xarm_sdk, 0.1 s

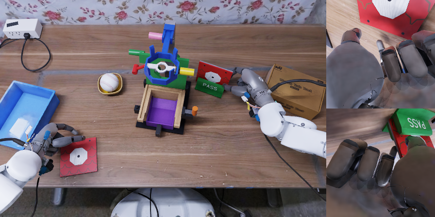R 664 -255 63, 38 55 -74, -83 57 0, 21, tips -45 -145 233, -43 -175 233, -19 -143 134, -1 -140 129, 18 -149 122. L 473 282 46, 11 -62 -78, 55 69 -47, 40, tips -62 141 227, -60 189 227, -29 149 127, -8 150 123, 8 157 114. Camera 149 -4 863, 46 -1 -89, -4 -100 -1
right.set_servo_cartesian([663.9, -254.7, 63.1, -179.7, 41.9, -124.2])
right.set_gripper_position(192)
right.move_thumb(-45.5, -144.7, 233.3)
right.move_index(-43.0, -174.7, 233.0)
right.move_middle(-18.9, -142.6, 133.7)
right.move_ring(-1.1, -140.2, 128.6)
right.move_little(18.4, -148.8, 122.4)
left.set_servo_cartesian([472.6, 282.3, 46.1, -148.6, 24.7, 155.9])
left.set_gripper_position(353)
left.move_thumb(-61.5, 140.7, 227.2)
left.move_index(-60.0, 189.0, 227.4)
left.move_middle(-29.0, 149.2, 126.9)
left.move_ring(-8.3, 150.1, 122.8)
left.move_little(8.4, 157.3, 113.6)

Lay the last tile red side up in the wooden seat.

right.set_servo_cartesian([649.2, -276.8, 87.7, -180.2, 42.5, -124.5])
right.set_gripper_position(213)
right.move_thumb(-45.0, -145.6, 233.0)
left.set_servo_cartesian([473.3, 283.1, 41.7, -148.7, 24.7, 156.1])
left.set_gripper_position(373)
left.move_index(-59.9, 188.7, 227.4)
